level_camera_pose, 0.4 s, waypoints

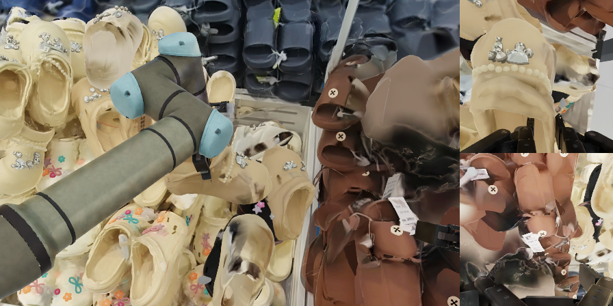R 343 599 216, 7 89 45, -98 -3 21, 88. L -55 829 458, 14 92 -37, 3 -38 -92, 26. Camera 1952, 0 85 52, 100 0 0
R586650304507589545402497521088 L486707365514592463503462408026

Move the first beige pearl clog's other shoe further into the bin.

L485697370515592463503462407000
